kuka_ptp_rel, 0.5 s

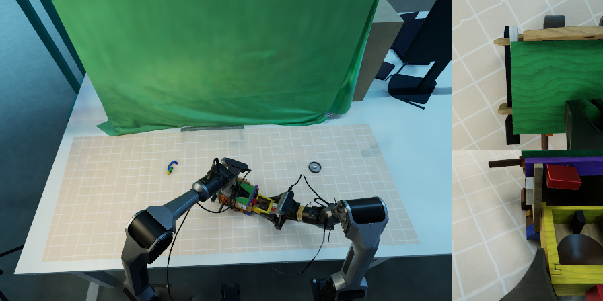R joints 4 110 -27 -65 -56 13, 293 -109 38, 39 78 -48, 89 -46 -1, 61. L joints -46 106 -83 6 55 -18, 327 22 109, 24 -13 -96, -45 -89 1, 14. Camera -112 33 1027, 56 0 -83, -2 -100 -2

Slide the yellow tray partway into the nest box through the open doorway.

R: PTP_REL {A1 -0.03, A2 0.17, A3 -0.09, A4 -0.01, A5 -0.02, A6 -0.08}
R: GRIP(19.6)
L: PTP_REL {A1 0.00, A2 0.00, A3 -0.03, A4 0.00, A5 0.10, A6 0.00}
L: GRIP(0.0)
